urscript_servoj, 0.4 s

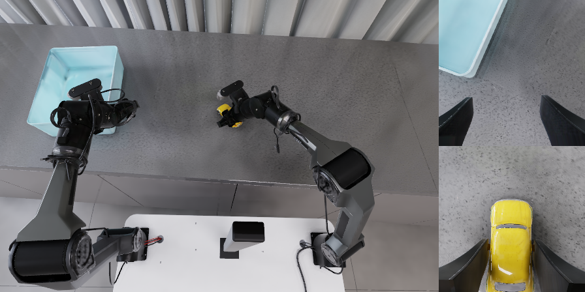R joints 33 117 -89 11 39 -9, 413 2 28, 37 35 -86, 61 -79 -6, 46. L joints 2 77 -66 5 56 -25, 323 335 153, 50 10 -86, 43 -89 14, 68. Camera -36 33 751, 42 1 -91, 2 -100 0
servoj([0.5815, 2.0342, -1.5618, 0.1848, 0.6777, -0.1580]) # right
rq_move(136) # right
servoj([0.0304, 1.3360, -1.1549, 0.0800, 0.9783, -0.4444]) # left
rq_move(79) # left

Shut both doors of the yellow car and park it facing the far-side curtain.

servoj([0.6243, 2.0786, -1.6663, -0.0786, 0.6484, 0.2087]) # right
rq_move(149) # right
servoj([0.0375, 1.3400, -1.1443, 0.4233, 0.8996, -0.8980]) # left
rq_move(77) # left
